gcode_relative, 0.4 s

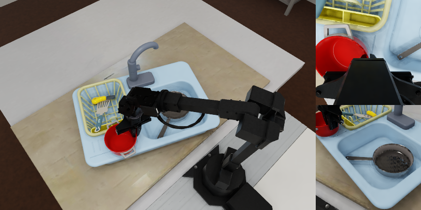R 234 128 116, 0 8 -100, -19 -98 -8, 4. Camera -57 286 736, 43 -36 -83, -64 -77 0

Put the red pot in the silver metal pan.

G91 G1 X0.0 Y-5.3 Z15.1 A-0.1 B0.3 C-0.1 S0.0
